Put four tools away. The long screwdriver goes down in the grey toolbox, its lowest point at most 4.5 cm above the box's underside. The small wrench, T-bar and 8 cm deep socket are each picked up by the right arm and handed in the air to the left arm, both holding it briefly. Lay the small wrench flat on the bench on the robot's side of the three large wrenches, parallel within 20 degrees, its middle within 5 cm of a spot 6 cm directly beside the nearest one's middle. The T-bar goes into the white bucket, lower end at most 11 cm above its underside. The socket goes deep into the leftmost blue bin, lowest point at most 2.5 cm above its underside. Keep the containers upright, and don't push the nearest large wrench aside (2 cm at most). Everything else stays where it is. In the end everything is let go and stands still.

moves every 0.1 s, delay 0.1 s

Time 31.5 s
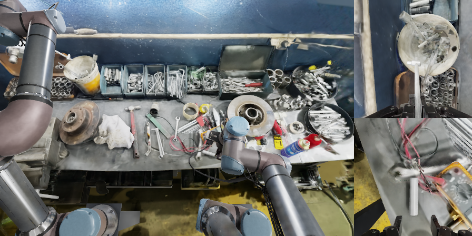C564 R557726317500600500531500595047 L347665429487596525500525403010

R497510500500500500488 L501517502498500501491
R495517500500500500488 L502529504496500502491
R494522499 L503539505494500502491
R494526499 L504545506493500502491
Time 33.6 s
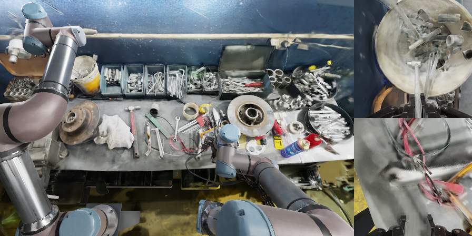C564 R555743317500600500531500595034 L349694433482598510499510401010

R500481500500501500512 L500500499500500500526
R500472500500500500512 L500501499500500500526
R501460500 L500491497500500500516
R502452500 L501481495
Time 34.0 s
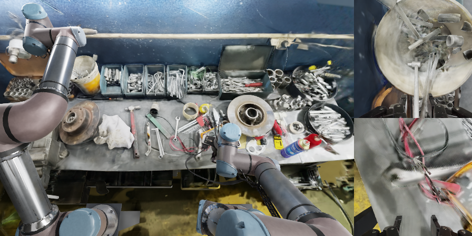C564 R555739317500600499532501595046 L349694433482598510499510401035

R506447499 L504460488
R511446497 L507442481
R516449495 L519436466
R520453493 L530436451
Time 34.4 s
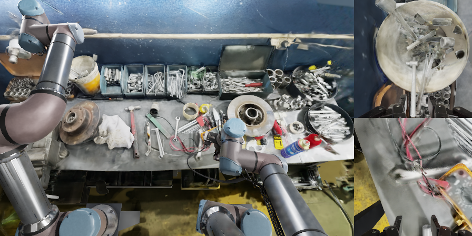C564 R556728316500600499532501595046 L350688430482598510499510400036

R521458493 L539446442
R522462493 L545458436
R520467493 L544467438
R519471494 L542474442
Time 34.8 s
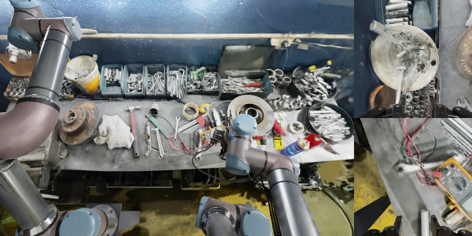C564 R561718315500600499532501595046 L359674418482598510499510401036

R516476495 L536479451
R514479496 L531483458
R511483497 L524487467
R508487497 L518490475
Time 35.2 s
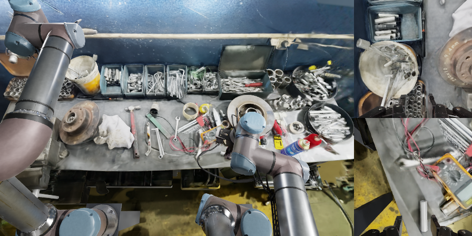C564 R565712313500600499532501595046 L368669405482598510499510400036

R506491498 L512493484
R503494499 L507495490
R502496500 L504496495
R501497500 L502497497
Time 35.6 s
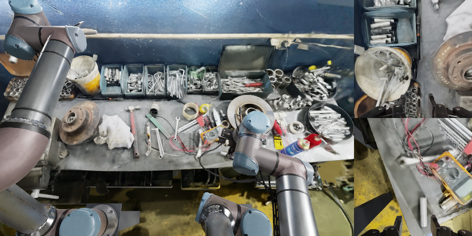C564 R566709313500600499532501595046 L371667401482598510499510401036

R501498500 L501498499
L500498499
hold
hold
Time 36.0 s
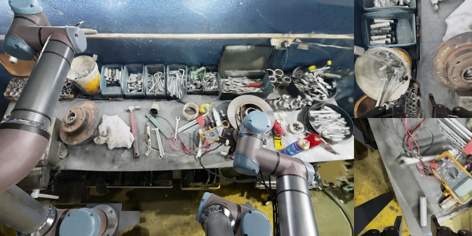C564 R567709313500600500532501595046 L372667400482598510499510401036

hold
hold
hold
R507502501500500500488
R515503503500499500488
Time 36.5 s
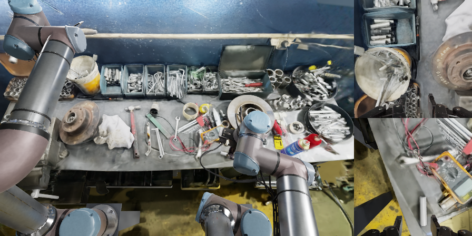C564 R567709313500600500532500595046 L372667400482598510499510401036

R524505504500499500488
R531507505
R535510504500498500500
R536513504
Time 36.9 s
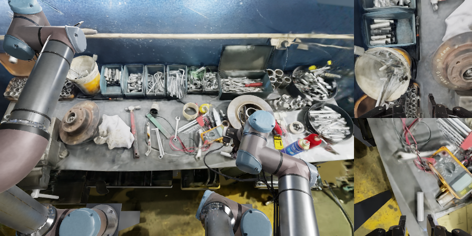C564 R572709314500600500531500595034 L372667400482598510499510401036

R531520504
R525526503
R517532502
R510537501
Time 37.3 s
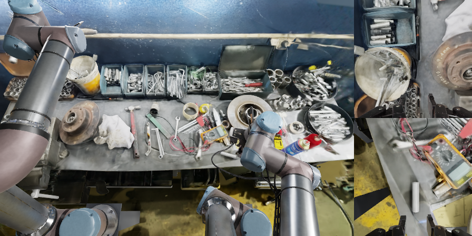C564 R579714315500600500530500595034 L371667400482598510499510401036

R505539500
R502541499
R501541499
R500541499
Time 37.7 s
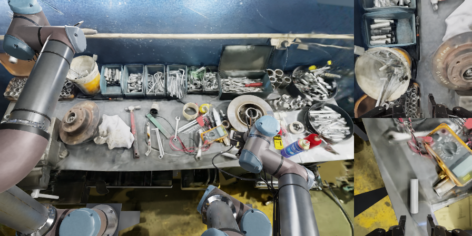C564 R581722315500600500530500596034 L371667400482598510499510401036

R500541499
R499542499
R499541499
R499540499
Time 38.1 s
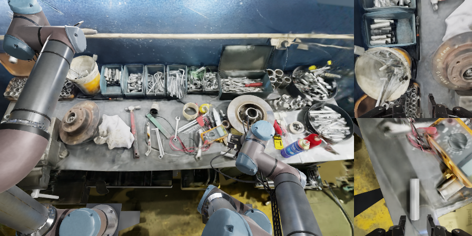C564 R582732315500600500530500596034 L371667400482598510499510401036

R499534499
R499529499
R499520499
R499513499
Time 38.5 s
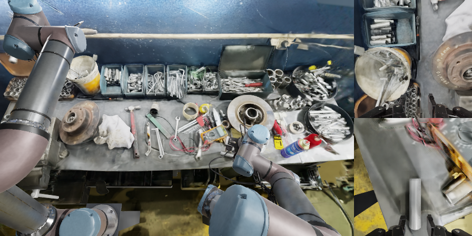C564 R582741315500600500530500596034 L371667400482598510499510401036

R499507499
R499504499
R499502499
hold
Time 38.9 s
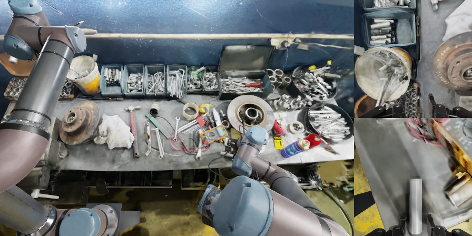C564 R581743315500600500530500596034 L371667400482598510499510401036

hold
hold
hold
R501499500500499500466 L500500500500500500505
R501499500500499500466 L500500500500500500505
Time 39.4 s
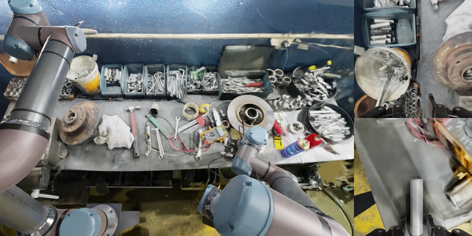C564 R581743315500600500530500596034 L371667400482598510499510401036

R501499500500499500466 L500500500500500500505
L500500500500500500505
R501500501500500500480
R500500501500500500481
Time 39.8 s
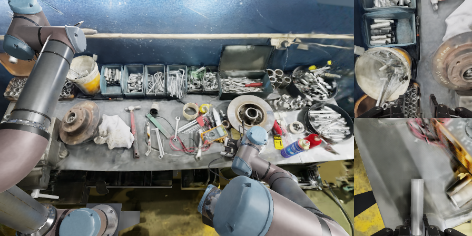C564 R581743315500600500529500596019 L371667400482598510499510401041

R500500501500500500481
R500500500500500500481
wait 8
R500491500 L503500498500500499500
R500481500 L505501497500500498500
R499459501 L511501492499500496500
R499440502 L516501488499500494500
R488423505 L525501481499501490500
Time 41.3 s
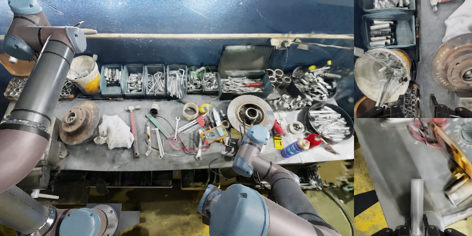C564 R581739315499600500529501596019 L373667400483598510499510401041

R477412508501499502490 L532502476498501487500
R455418514501497503490 L541503469498501484500
R436427520501496505490 L548504464498501481500
R419445525501494507490 L554504460498501479500
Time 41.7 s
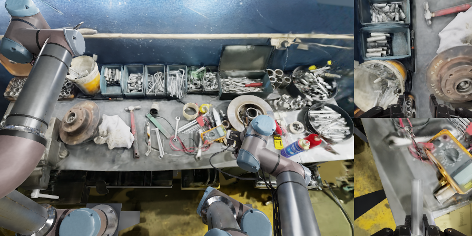C564 R576720317498600500528501596019 L380668394493599509500509400041

R407461529501493508490 L557504457497501477500
R400473532501493509490 L559504456497501477500
R396481533501493509490 L560504456497501476500
R394485534501493509490 L560504455497501476500
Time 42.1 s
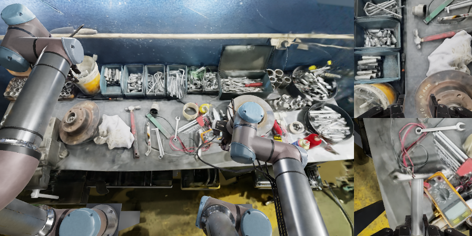C564 R555709324492600501523501597019 L393669385512599506500507400041

R394487535502493509490 L560504455497501476500
R393487535502493509490 L560503455497501476500
R393488535502492509490 L560503455498501476500
R392488535501492509490 L560504456498501477500
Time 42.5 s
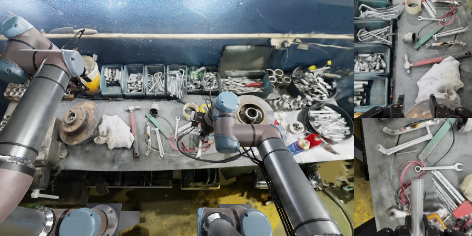C564 R530706332485599501517502599019 L407670374531595504501504400041

R392488535501492509490 L560504456498501477500
R393488534501493509490 L561508458498501478500
R394488534501493509490 L561511460497501479500
R400489532501493508490 L559518465498501481500
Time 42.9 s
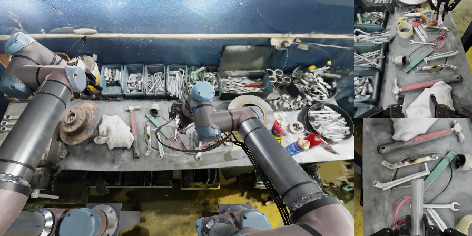C564 R505703340477597501510502599019 L422671364549587502500502400041

R406490530501494508490 L558523469498501484500
R416491527501494507490 L553528476498501488500
R425492524501495506490 L549532481499501491500
R439493520501496505490 L544534487499501494500
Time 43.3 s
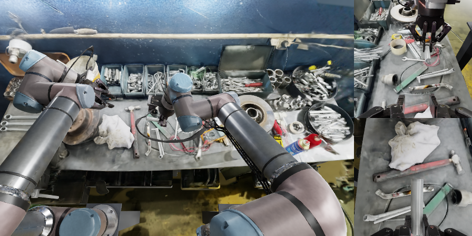C564 R480700348470595500504501600019 L437678356561579500500500400041

R449495516501497504490 L539535491499500496500
R460496513501497503490 L534533494
R466496511501498503490 L530533496
R477497508 L526529497
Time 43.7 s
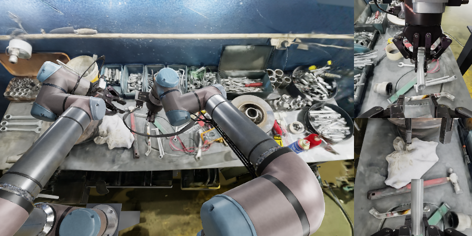C564 R469699352467595500502501600019 L446685354564577500499500400041

R485498506 L523527498
R491499504 L519523498
R495499502 L516520499
R497499502 L512516499
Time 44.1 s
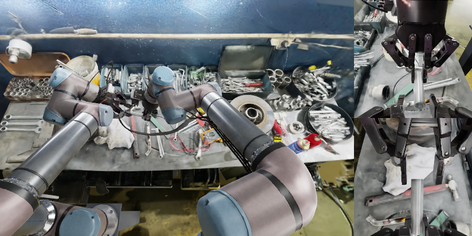C564 R465699353466594500501501600019 L451691354564577499500500400041

L510512499
L506508499
L504505499
L502503499
